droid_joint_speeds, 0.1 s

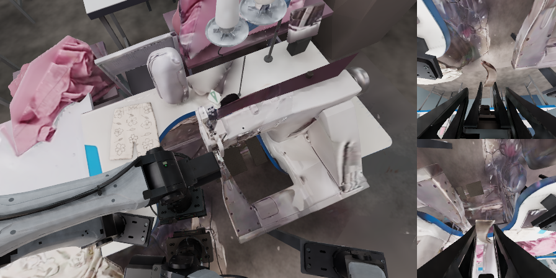R joints 95 119 88 -56 19 -101, 22 82 140, 32 8 -94, -26 96 -1, 30. L joints -59 86 56 -65 21 -76, 64 101 176, -36 -10 -93, 31 -95 -1, 62. Camera 92 13 712, 33 11 -94, 13 -99 -7

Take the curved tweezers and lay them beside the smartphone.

[0.00, 0.00, 0.01, 0.00, 0.00, 0.00, 1.00, -0.03, 0.19, -0.10, 0.44, -0.02, 0.14, 0.36]
